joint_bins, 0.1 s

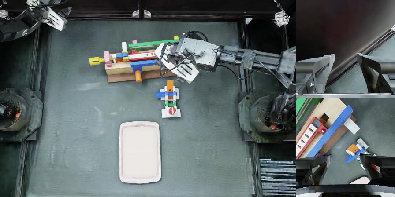R joints -21 6 14 -1 66 111, 134 -105 133, 6 4 -100, -65 -76 -7, 56. L joints 69 -2 48 27 -16 -9, 400 293 134, 74 -42 -52, -57 -80 -17, 42. Camera -180 -17 993, 25 -1 -97, 1 -100 1

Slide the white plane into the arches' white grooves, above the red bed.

133 128 131 125 126 121 239 136 133 135 141 107 115 179
